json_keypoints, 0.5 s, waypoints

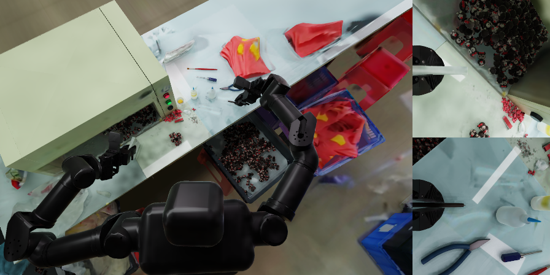R 607 -228 34, 11 41 -91, 96 -26 0, 8. L 361 312 80, 53 -15 -83, -28 -96 0, 6. Camera 72 -29 1125, 30 -2 -95, -4 -100 0
{"right": {"points": [593.5, -277.3, 143.0, 593.8, -224.6, 34.3, 620.6, -232.0, 34.3]}, "left": {"points": [297.5, 330.0, 180.0, 357.5, 299.3, 79.9, 364.6, 323.9, 79.9]}}

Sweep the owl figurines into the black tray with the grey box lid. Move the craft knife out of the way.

{"right": {"points": [593.2, -277.8, 126.3, 577.7, -220.7, 17.6, 635.8, -236.6, 17.7]}, "left": {"points": [294.9, 286.9, 177.6, 359.3, 268.9, 77.4, 361.6, 289.1, 77.3]}}
